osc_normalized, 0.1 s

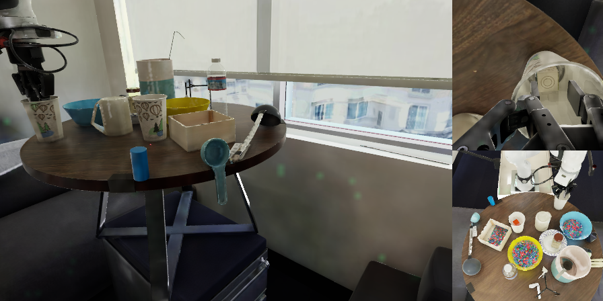R 360 221 92, 0 0 -100, -16 99 0, 37. Camera 55 -603 234, 76 54 -36, 57 -82 -3

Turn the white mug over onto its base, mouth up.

[0.001, 0.000, 0.057, 0.000, 0.000, 0.000, 0.15]
